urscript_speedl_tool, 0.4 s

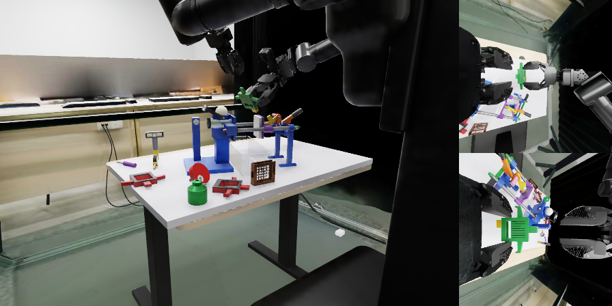R 77 128 1183, -63 58 -51, -64 -3 77, 64. L 19 3 1138, 41 85 33, 61 1 -79, 33. Camera 313, 0 26 96, 100 0 0

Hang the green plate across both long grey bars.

speedl(in_tool([0.025, 0.000, -0.001, -0.02, 0.11, 0.07]), a=5) # right
rq_move(185) # right
speedl(in_tool([0.000, 0.000, 0.000, 0.00, 0.00, 0.00]), a=5) # left
rq_move(149) # left
